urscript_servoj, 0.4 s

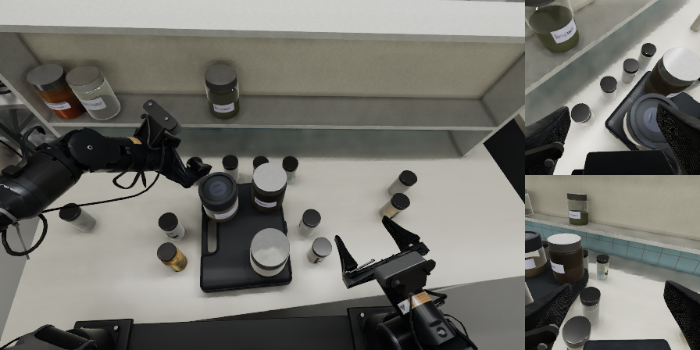R joints 13 1 1 -2 16 -5, 174 -248 193, 94 28 -19, 31 -94 12, 100. L joints -19 84 -61 -34 36 48, 343 103 232, 48 -50 -72, -71 -70 2, 96. Camera 14 -21 694, 51 -5 -86, -5 -100 3
servoj([0.2334, 0.0090, 0.0103, -0.0411, 0.2754, -0.0800]) # right
rq_move(0) # right
servoj([-0.3249, 1.4637, -1.0635, -0.5986, 0.6370, 0.8364]) # left
rq_move(9) # left

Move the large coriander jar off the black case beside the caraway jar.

servoj([-0.5373, 1.3664, -1.0228, -0.2011, 0.7454, 0.3126]) # left
